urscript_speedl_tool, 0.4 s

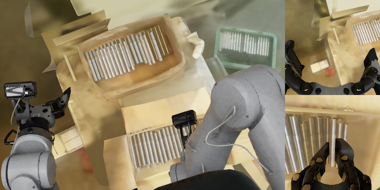R 197 1129 64, 28 84 46, 88 -42 24, 11. L -258 925 169, -7 56 82, 99 -2 10, 121. Camera 1170, 0 99 17, 100 0 0

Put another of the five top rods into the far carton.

speedl(in_tool([0.004, 0.004, -0.018, 0.00, 0.00, 0.00]), a=5) # right
rq_move(255) # right
speedl(in_tool([0.000, 0.000, 0.000, 0.00, 0.00, 0.00]), a=5) # left
rq_move(0) # left
